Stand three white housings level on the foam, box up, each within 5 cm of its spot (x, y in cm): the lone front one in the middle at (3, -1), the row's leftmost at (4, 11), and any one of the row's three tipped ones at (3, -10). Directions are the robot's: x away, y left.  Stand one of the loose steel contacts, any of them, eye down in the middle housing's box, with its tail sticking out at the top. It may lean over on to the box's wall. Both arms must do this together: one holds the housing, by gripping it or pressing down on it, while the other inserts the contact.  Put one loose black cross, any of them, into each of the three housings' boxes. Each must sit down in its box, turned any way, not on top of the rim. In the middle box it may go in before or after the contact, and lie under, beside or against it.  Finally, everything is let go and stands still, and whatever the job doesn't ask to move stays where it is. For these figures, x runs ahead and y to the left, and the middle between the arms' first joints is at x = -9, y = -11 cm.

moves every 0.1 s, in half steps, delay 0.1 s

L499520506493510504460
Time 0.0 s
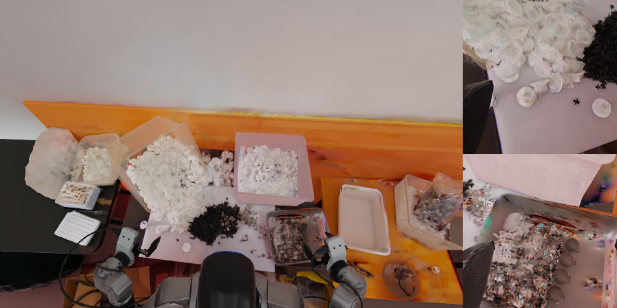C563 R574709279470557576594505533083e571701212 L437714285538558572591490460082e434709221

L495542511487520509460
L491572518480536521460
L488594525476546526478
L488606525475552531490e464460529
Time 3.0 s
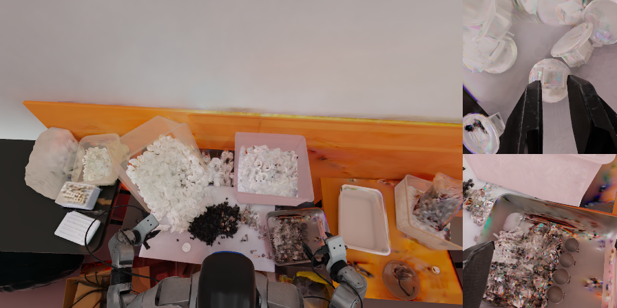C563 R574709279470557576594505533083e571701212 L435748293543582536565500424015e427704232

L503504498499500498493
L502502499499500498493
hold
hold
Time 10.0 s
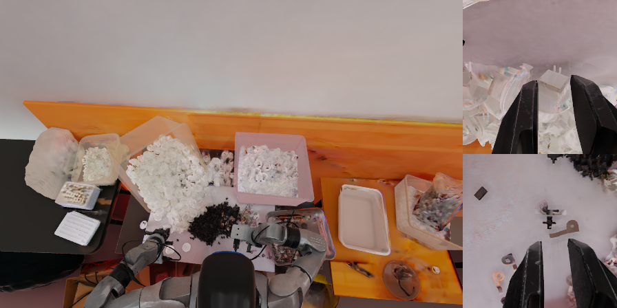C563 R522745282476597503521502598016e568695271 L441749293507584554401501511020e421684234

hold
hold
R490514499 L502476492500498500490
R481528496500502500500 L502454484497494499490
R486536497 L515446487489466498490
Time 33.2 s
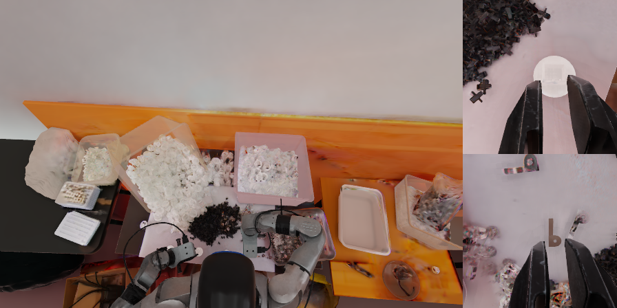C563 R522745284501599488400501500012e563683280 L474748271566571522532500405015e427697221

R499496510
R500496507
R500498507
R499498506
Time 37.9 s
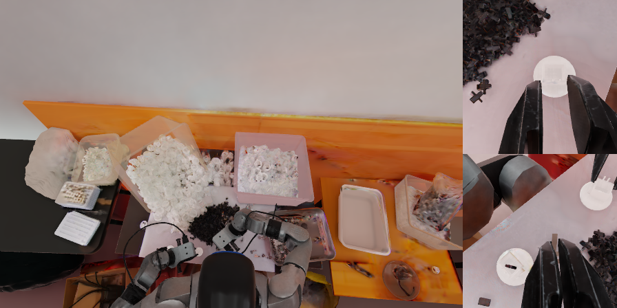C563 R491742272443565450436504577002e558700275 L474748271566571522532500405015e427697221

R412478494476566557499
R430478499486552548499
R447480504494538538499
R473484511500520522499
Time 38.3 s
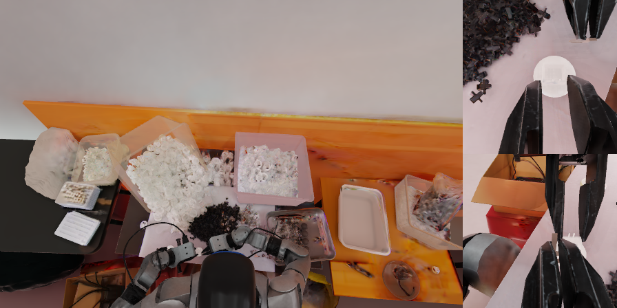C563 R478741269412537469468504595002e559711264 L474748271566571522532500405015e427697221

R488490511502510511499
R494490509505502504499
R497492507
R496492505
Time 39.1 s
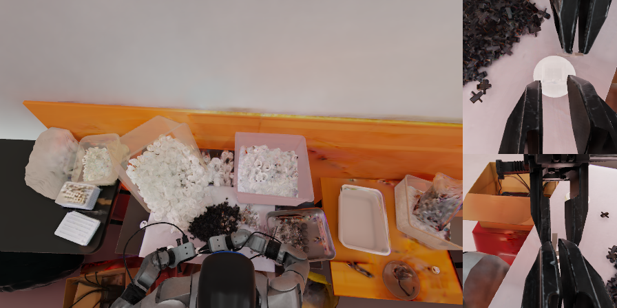C563 R476740270408531475474502597002e558713262 L474748271566571522532500405015e427697221

hold
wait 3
R491504504
R481508508
R486514507
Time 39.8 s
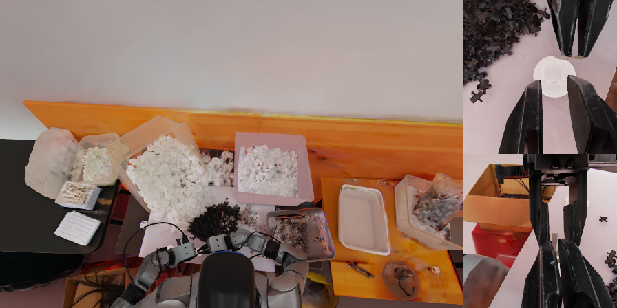C563 R475740270408531475474501597003e558713262 L474748271566571522532500405015e427697221

R496520505
R503520501
R504520495
R503516493
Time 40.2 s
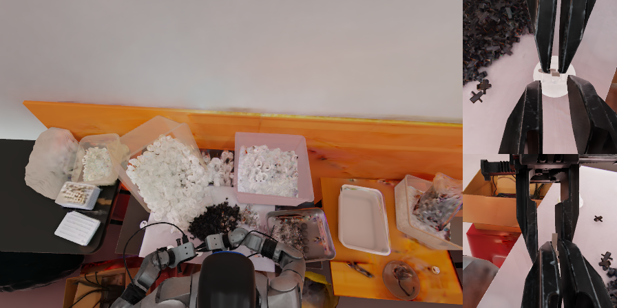C563 R473742272408531476475501597003e555714262 L474748271566571522532500405015e427697221

R501510494
R502508496497500499514
R502506496497500499508
R502506496
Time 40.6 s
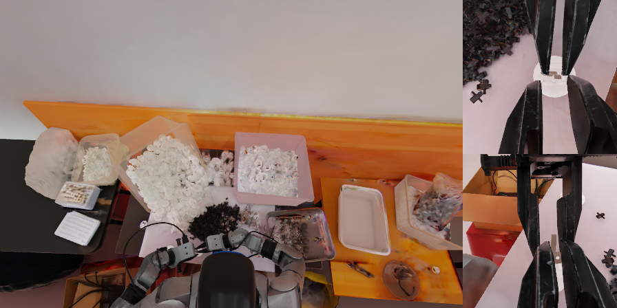C563 R473743272408531476475501597008e555715262 L474748271566571522532500405015e427697221

R502506496
R502506496
hold
hold
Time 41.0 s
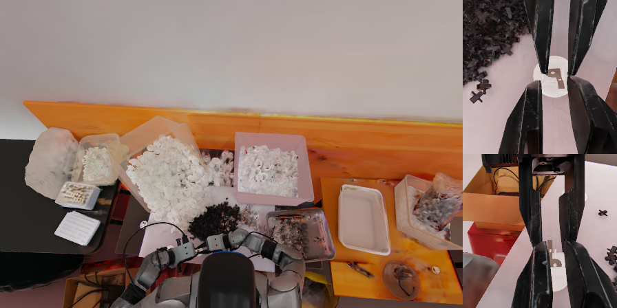C563 R473743271408531476475502597010e555715262 L474748271566571522532500405015e427697221

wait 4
R519494507501500494500 L500500500500500500514
R539490512502498492500 L500500500500500500510
R551492519510492464506 L480488499499498506507
R548496525517488443506 L462478497497494509500
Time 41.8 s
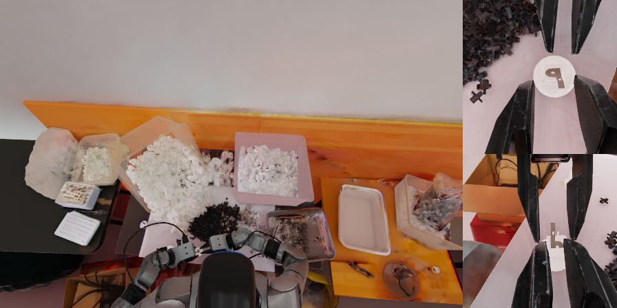C563 R478744272411537475473501596011e557712263 L473748271566572522532500405024e427697221

R552504523526484420500 L443478519487476531491
R558516519526484410500 L435488544480460549491
R564520520529486408500 L429498553469448562495
R564522520531488409500e425446560 L421506541459442564500
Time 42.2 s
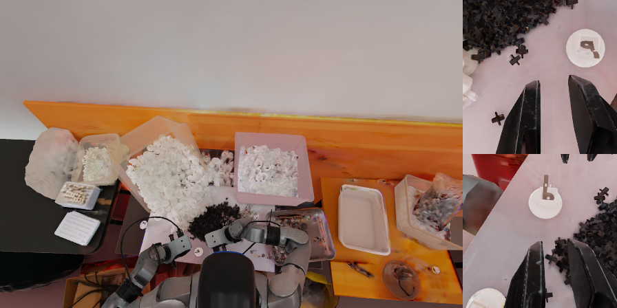C563 R485743277434571475464499593015e558702275 L466745275552582524541501409017e424693224

R557520517526492427500e433462540 L432518510453448551500
R546516522524496446500 L439524488455460540500
R530508523517502472500 L462522472464478522500
R513502515509502489500 L482510481481488508500
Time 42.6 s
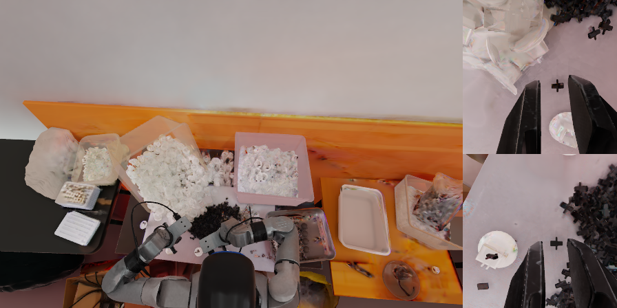C563 R494746278476596484455503589015e545694284 L455745284515597517566503425016e423697248

R506498516505504497500 L497506488493496500500
R500496514 L496500501
R500496514 L496498508
R498496516 L497498507
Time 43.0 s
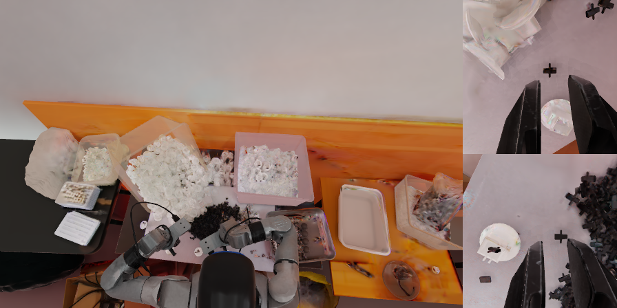C563 R495747278479597485455504589015e544693284 L454747281513598511568499426016e423695250

R499496513 L496498505
R499496510 L498498504
R499496506 L498498504
hold
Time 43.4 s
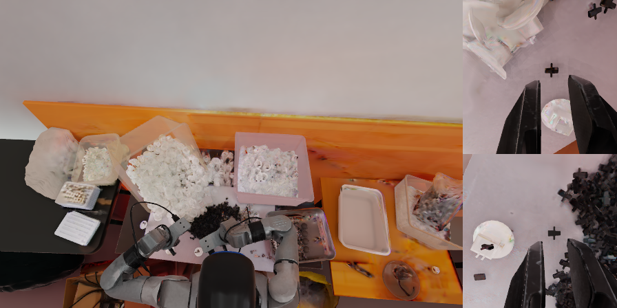C563 R495746279479597487455503589015e544693284 L454747282513598511568499427016e423694250

hold
hold
hold
hold
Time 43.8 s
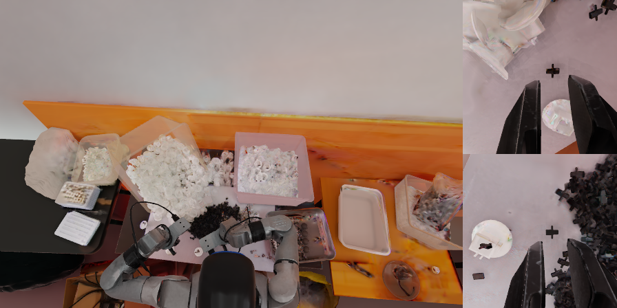C563 R495746280479597487456502590015e544693284 L454747282513598512568499427016e423694250

hold
R498512497500498500500 L501514502
R496526493500494500500 L503526501
R496532491 L503532498
R499528491 L504530495
R499518496 L502518496e497488502
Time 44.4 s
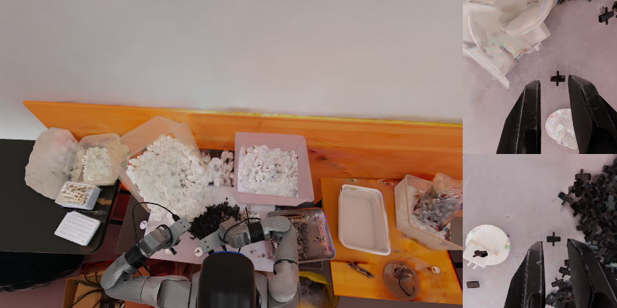C563 R495749280479597487454502589015e543694284 L454749283513598513568500427016e423695249

R499510496 L501510494e496484505
R498506494 L504508492
R500506493 L504508492
R501506494 L503508493
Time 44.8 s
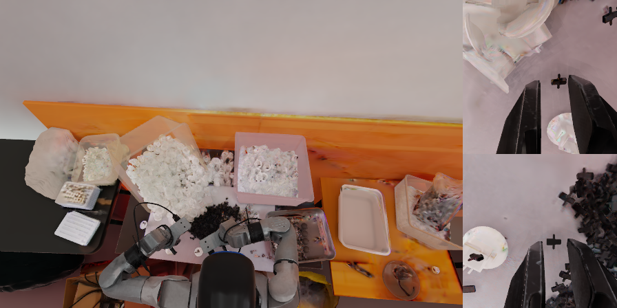C563 R495750280479597487454502589015e544694283 L454751283513598513568501427016e423693250

R501506494 L503508493
R501504494 L503508493
R501504494 L503508493
R501504494 L503508493
R501504494 L503508493
R501504494 L503508493
R501504494 L503508493
R501504494 L503508493
R501502494500500500492 L503504493497500499491
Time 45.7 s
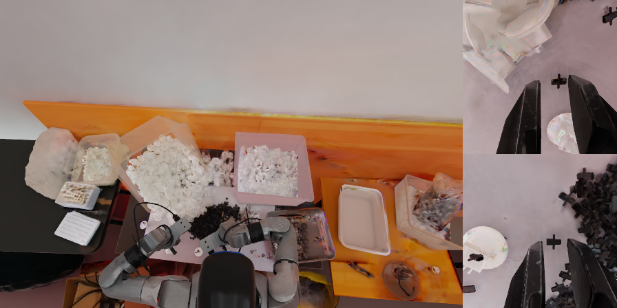C563 R495750280479597487454502589015e544694283 L454751283513598513568501427016e423693250

R501502494500500500492 L503502493497500499491
R502502496 L501502494
R503502493
R503500493 L499500498e498486504
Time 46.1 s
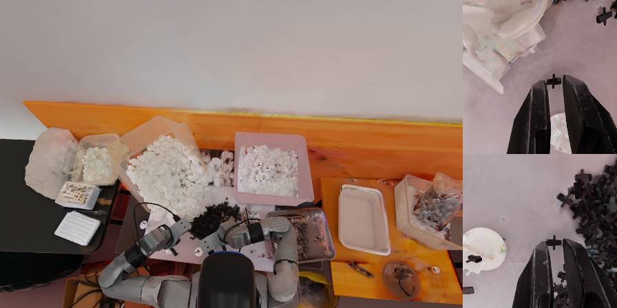C563 R494750280479597488454501589009e543695283 L454751282514598512568499427009e423693250

R501496494 L498498497e497480507
R501494494 L503496493
R501490494 L506494494
R493478493494504509500 L499478491505506489500
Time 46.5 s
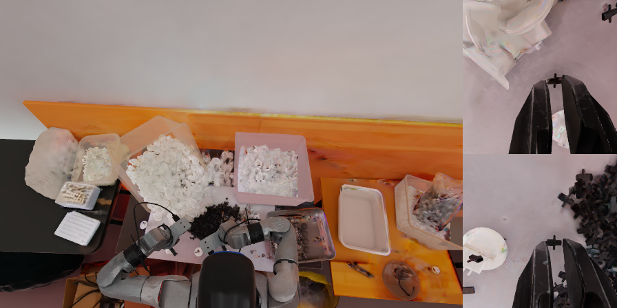C563 R495750279479597488454501589009e544695283 L454750283513598512568500427006e422689249

R483464492489506519500 L492462488513514484500e491376462
R463462484478516546500 L487454487534536458500e494434369
R500500500500500500500 L500500500500500500500
R500500500500500500500 L500500500500500500500
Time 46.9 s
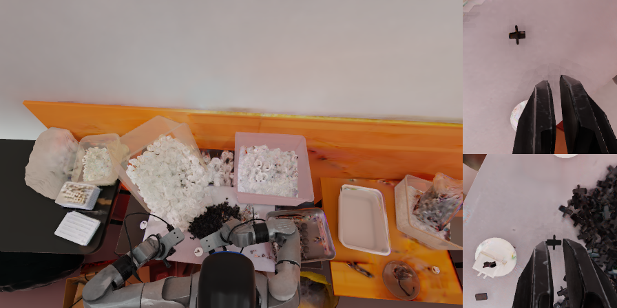C563 R493747278468593482459503591009e547696282 L453749275528595512564491424005e420677241

R502498503504496495500 L486506461476504514500
R504498502495506503500 L493528422471496496500
R494492502 L511492517508500494500
R494492502 L503498505
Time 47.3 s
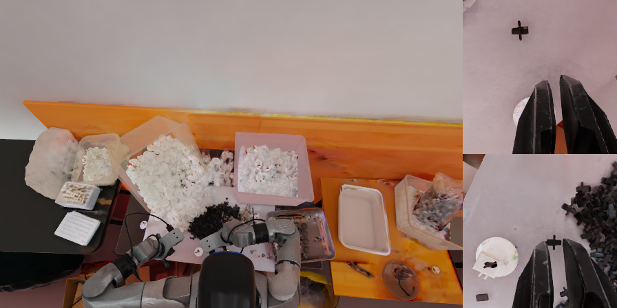C563 R493748278470594483459503591009e547696282 L451749273524597507564489424005e421675242

R496494501
R496494501
R496496501
R498496501
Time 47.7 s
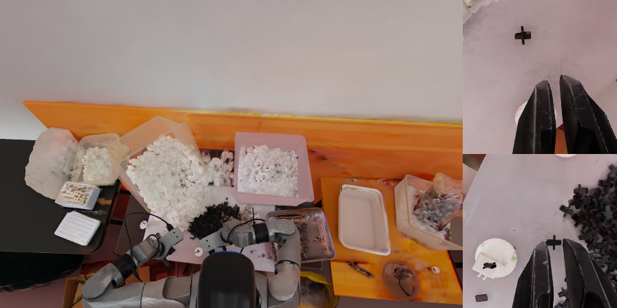C563 R493748278469594483459503591009e547696282 L451749273525597508564490424005e421675242

hold
hold
hold
hold
R493496497497502509500 L502494503503500498511
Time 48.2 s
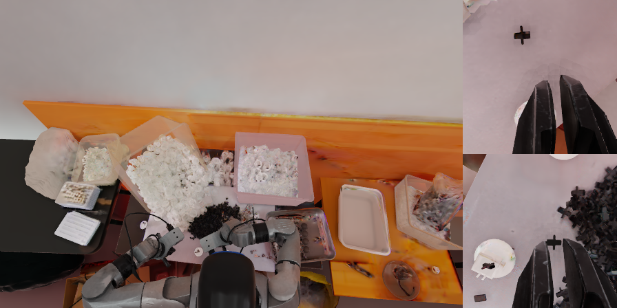C563 R493747278469594483458502591009e548696282 L452749273525597507564489424005e421676242

R486494493493506519500 L504488509509498496511
R476490490489508529500 L504482524520498494506
R472486487488508532500 L504480534525498495500
R477488491491506526500 L500484529519498497500
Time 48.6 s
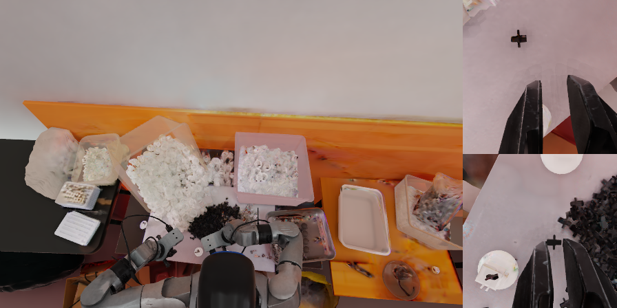C563 R491747277458589480462503592009e551699280 L452748273528595513566490425015e420677238

R478488493492506524500 L502488528517498496500
R480490492492506524500 L501492526516498494500
R480492492492508524500 L502496525517498493500
R484492494495504518500 L499496520512498497500
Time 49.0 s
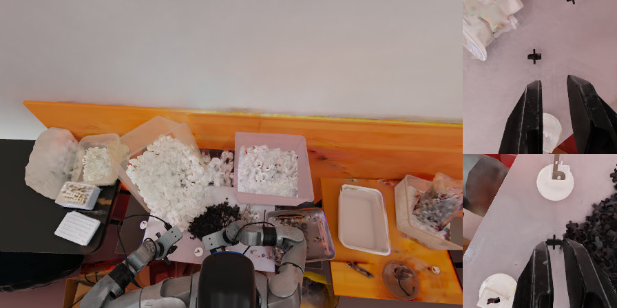C563 R487745275445580478465502594009e554702276 L453747277531592522567495426015e420679235

R487492495496504515500 L498498516509498499500
R489494495494506516500 L498500511506498498500
R488496493492506517500 L499500513508498497500
R487496495494506516500 L498500511506498498500
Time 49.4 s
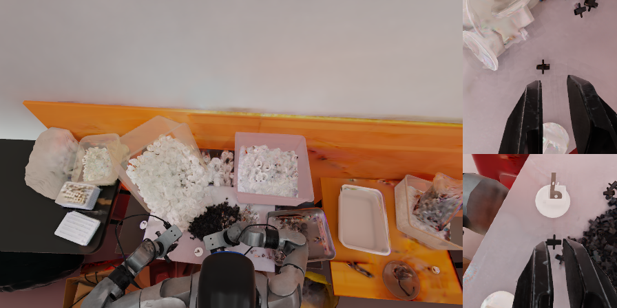C563 R485744275436574477468502595009e556704273 L453746280533590527568497426015e421680233

R488496496496504515500 L499500510506498498500e499494503
R491498494496504512500 L498500508
R491498494496504512500 L499500506
R491498494498504511500
